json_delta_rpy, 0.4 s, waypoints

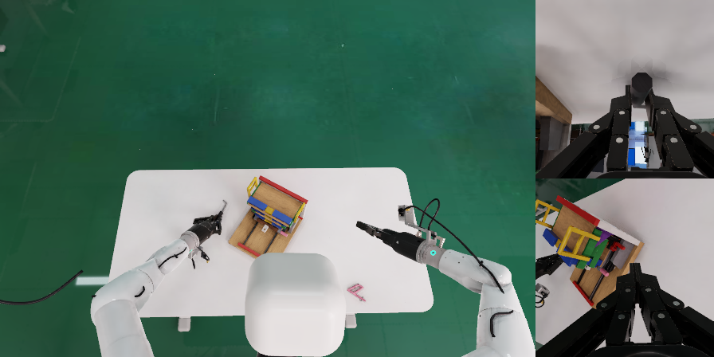R 532 -298 243, 55 58 -60, 15 -77 -62, 0. L 627 209 15, 65 -27 -71, 36 93 -2, 15. Camera 75 8 1393, 47 1 -88, 4 -100 1

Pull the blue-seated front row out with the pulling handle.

{"right": {"position": {"x": 0.1, "y": 0.0, "z": 0.1}, "rotation": {"roll": -0.1, "pitch": 0.0, "yaw": 0.0}}, "left": {"position": {"x": 0.2, "y": 1.3, "z": 33.4}, "rotation": {"roll": 0.0, "pitch": -0.1, "yaw": 0.0}, "grip": 0.00}}
